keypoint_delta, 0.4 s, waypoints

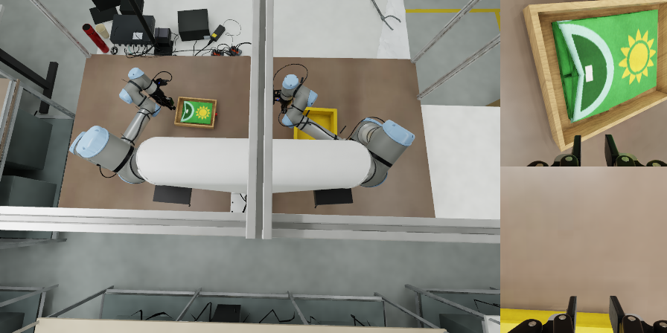R 214 1461 693, 0 100 0, 3 0 100, 33. L -504 1517 726, 44 86 -25, 85 -49 -20, 25. Camera 1655, 0 98 21, 100 0 0

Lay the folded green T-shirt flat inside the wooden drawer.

done
